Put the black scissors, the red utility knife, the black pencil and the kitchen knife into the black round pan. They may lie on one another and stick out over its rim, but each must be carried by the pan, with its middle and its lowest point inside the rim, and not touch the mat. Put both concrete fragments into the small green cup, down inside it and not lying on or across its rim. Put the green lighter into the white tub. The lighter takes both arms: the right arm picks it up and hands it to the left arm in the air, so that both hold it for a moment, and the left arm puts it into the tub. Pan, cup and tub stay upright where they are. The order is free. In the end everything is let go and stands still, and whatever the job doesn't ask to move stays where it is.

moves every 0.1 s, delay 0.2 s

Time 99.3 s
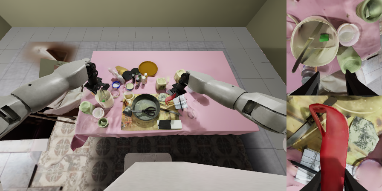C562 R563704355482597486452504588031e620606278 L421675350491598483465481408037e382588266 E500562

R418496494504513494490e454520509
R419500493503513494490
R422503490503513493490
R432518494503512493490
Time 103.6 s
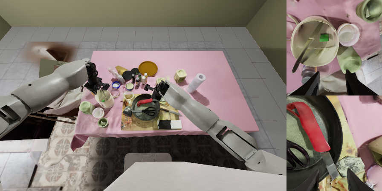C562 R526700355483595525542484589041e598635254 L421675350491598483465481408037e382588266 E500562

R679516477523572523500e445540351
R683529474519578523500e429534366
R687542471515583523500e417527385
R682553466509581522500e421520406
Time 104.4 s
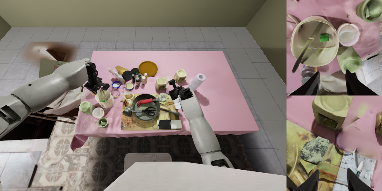C562 R564700360487582555592489538041e578648222 L421675350491598483465481408037e382588266 E500562

R512519479497508503500
R487501498
R490492508
R498495504
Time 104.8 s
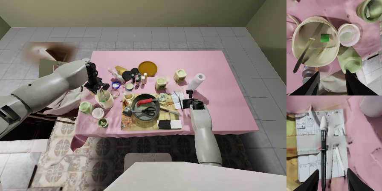C562 R587714348500584554600496506041e570649213 L421675350491598483465481408037e382588266 E500562

R500498500
hold
hold
hold
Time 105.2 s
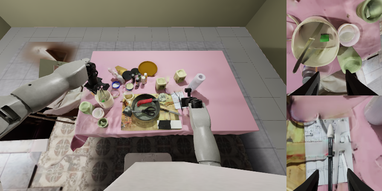C562 R585712350499583555600497507041e569649215 L421675350491598483465481408037e382588266 E500562

R498514505494500501487
R496529510489500502487
R497532511492500502494
R498523512
R499517506
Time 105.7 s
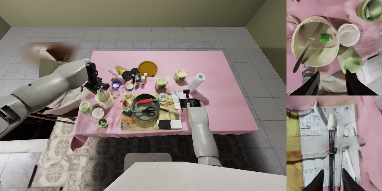C562 R585721350497588547600500506027e569649219 L421675350491598483465481408037e382588266 E500562

R499517498
R500511498
R500506500
hold
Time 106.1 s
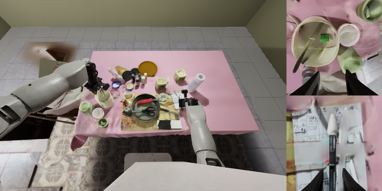C562 R584728353496588547600501507028e569648225 L421675350491598483465481408037e382588266 E500562

R501498502
R501498501
hold
hold
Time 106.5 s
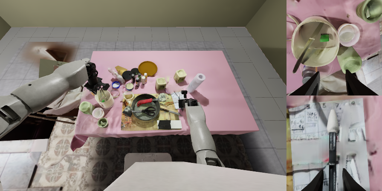C562 R584730352496588547600501507028e569648225 L421675350491598483465481408037e382588266 E500562

R500499500499500499472
R500499500499500500472
R500498500500500500487
R500499499500500500493
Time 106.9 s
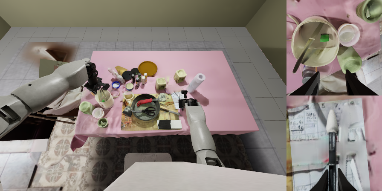C562 R585730353497588547600500507011e569648225 L421675350491598483465481408037e382588266 E500562

R500499499500500500493
R500499500500500500493
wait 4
R500490500
R500482500
R498464501500496500493
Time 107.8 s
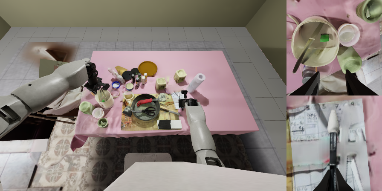C562 R585729353497588547600500507008e570648225 L421675350491598483465481408037e382588266 E500562

R495452500500491500493
R493447499501480499493
R494448498501472498493
R484457495500467497493e573487502
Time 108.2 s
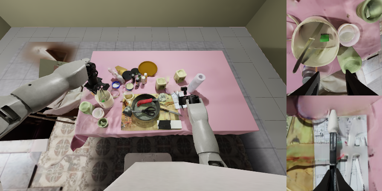C562 R579715353490588546599503516008e575648222 L421675350491598483465481408037e382588266 E500562

R471461493500462497493e572483509
R450471492500459498493e558482517
R439477494501459498493e544483526
R436485496502461499493e529484533
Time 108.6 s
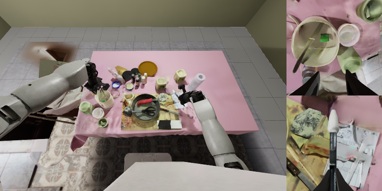C562 R571705350475589539587502550008e593645222 L421675350491598483465481408037e382588266 E500562

R444491499502467499493
R450495501502470499493
R448496501501470499493
R446494502501470499493
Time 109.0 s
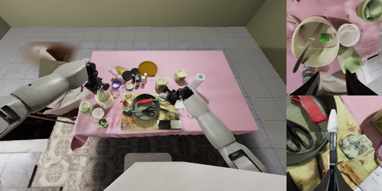C562 R543701346458588521549502587008e603641234 L421675350491598483465481408037e382588266 E500562

R444493502502470500493
R446498503502470501493
R449505502501469501493
R465527504501482500493
